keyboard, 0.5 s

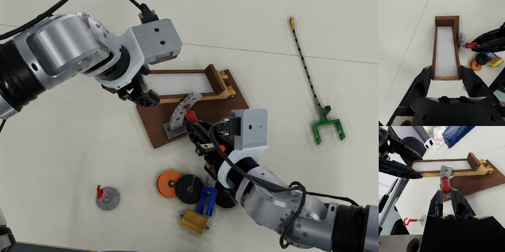R 10 591 222, -55 38 74, 77 58 27, 14. L -63 553 271, 32 94 14, 39 0 -92, 52. Camera 681, 0 94 35, 100 0 0

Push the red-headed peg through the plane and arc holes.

R> a3 r1 w7 k2 j5 x14 L> x11
